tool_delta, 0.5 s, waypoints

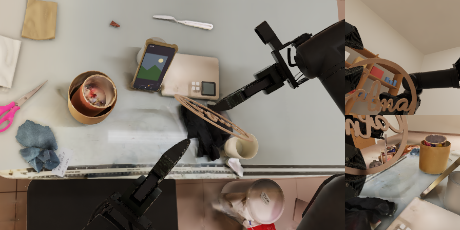R 381 742 156, -71 53 -46, 45 85 28, 11. L 241 616 57, 48 -48 74, 51 83 21, 32. Camera 866, 33 93 17, 94 -33 0

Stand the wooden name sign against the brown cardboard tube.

R504492504502498500489 L513501500502505503499
